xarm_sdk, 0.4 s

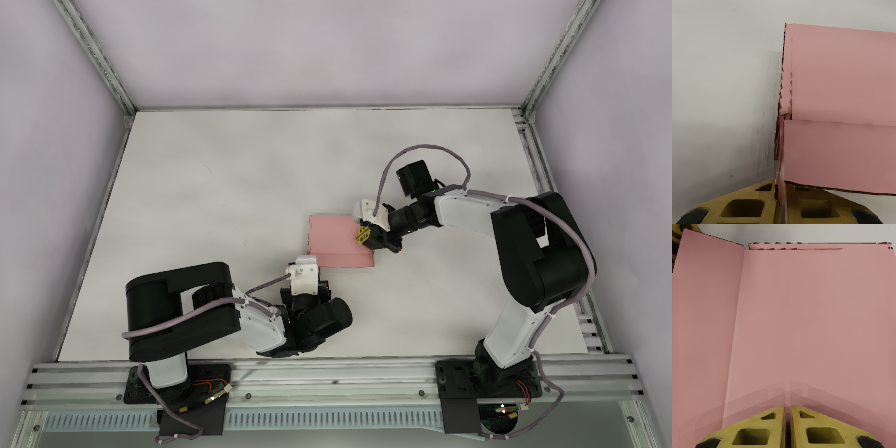R 295 -66 55, -2 76 -65, 100 1 -2, 0. L 231 52 31, 93 -2 -37, 0 -100 6, 0. Camera -112 -5 852, 49 -1 -87, -2 -100 0
right.set_servo_cartesian([294.7, -65.8, 55.3, -178.3, -49.5, 89.1])
right.set_gripper_position(0)
left.set_servo_cartesian([230.8, 52.0, 30.9, 171.1, -68.1, 8.3])
left.set_gripper_position(2)

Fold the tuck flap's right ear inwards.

right.set_servo_cartesian([294.7, -65.8, 55.3, -178.3, -49.4, 89.0])
left.set_servo_cartesian([230.9, 54.8, 30.7, 172.6, -68.4, 7.0])
left.set_gripper_position(0)
